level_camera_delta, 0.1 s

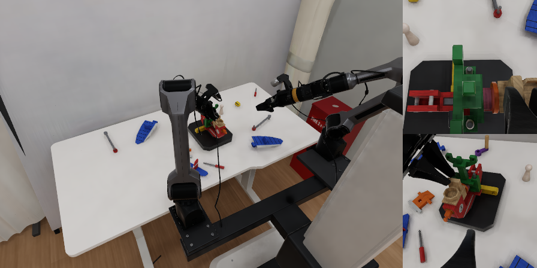R 259 594 820, -68 60 42, 62 19 76, 81. L 60 671 844, 58 74 34, 49 2 -87, 16. Camera 840, 0 68 73, 100 0 0

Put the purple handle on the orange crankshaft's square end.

R500500500500500500499 L470478486497494504499
